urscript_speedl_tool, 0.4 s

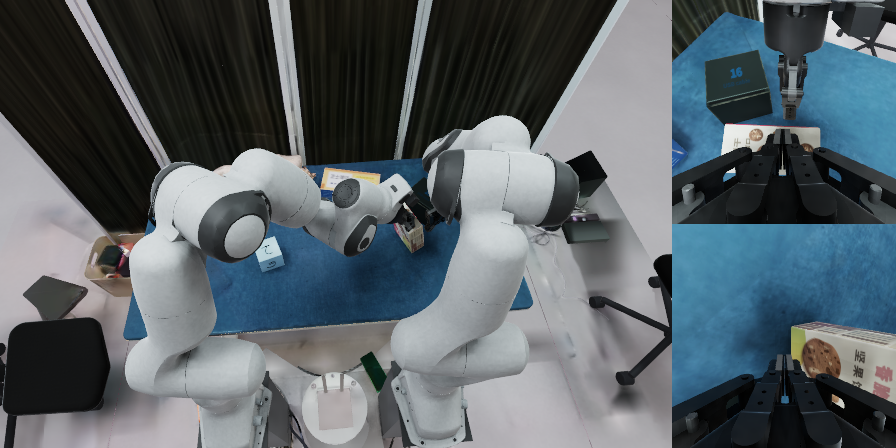R 286 1041 666, -36 92 -18, -81 -40 -42, 1. L 200 934 630, 56 76 33, 50 0 -87, 1. Camera 1105, -1 84 54, 100 1 0

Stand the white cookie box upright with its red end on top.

speedl(in_tool([0.000, 0.000, 0.001, -0.01, -0.02, 0.00]), a=5) # right
rq_move(255) # right
speedl(in_tool([-0.001, 0.001, 0.001, 0.00, 0.00, 0.00]), a=5) # left
rq_move(254) # left
